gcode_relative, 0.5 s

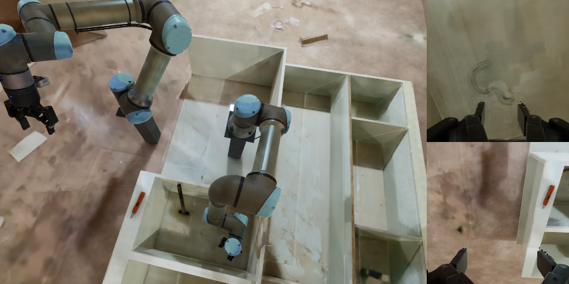R 375 -370 881, 49 -1 -87, -1 100 -2, 87. L 613 412 104, 4 15 -99, -95 30 1, 45. Camera 574 270 1586, -37 -8 -93, -21 98 0

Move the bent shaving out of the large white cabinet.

T2 G91 G1 X-6.6 Y4.9 Z-4.1 A1.0 B-0.3 C21.1 S45.3
